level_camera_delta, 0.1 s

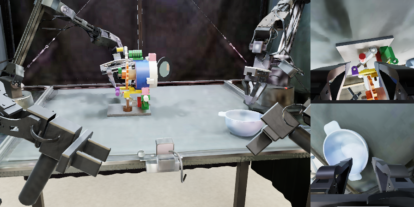R 305 273 918, -15 97 -18, 59 24 78, 37. L -133 289 1171, 21 70 -68, 98 -18 11, 44. Camera 369, 0 30 95, 100 0 0

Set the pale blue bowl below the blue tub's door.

R505507504503500497501 L502501493500500500501
